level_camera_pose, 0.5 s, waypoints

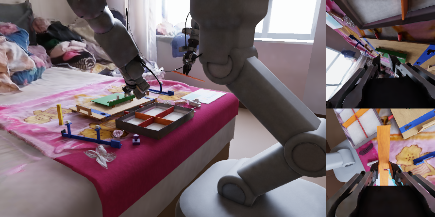R 126 297 1438, -25 92 -32, -47 17 86, 29. L -155 349 1222, -14 56 82, -76 47 -45, 22. Camera 466, 0 33 94, 100 0 0
R531574610475592468453517586029 L461587556486556582424547455022

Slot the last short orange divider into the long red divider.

R516572604467587463461524589015 L457588558487551585423549459022
